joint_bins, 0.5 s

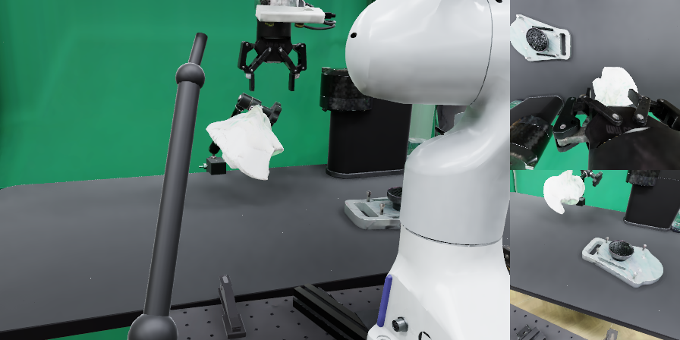R joints -21 7 28 -117 -3 124 7, 573 57 272, 2 0 -100, 0 100 0, 83. Camera -428 332 380, 94 -22 -27, -23 -97 2

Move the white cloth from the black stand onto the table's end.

138 143 129 148 121 121 140 255
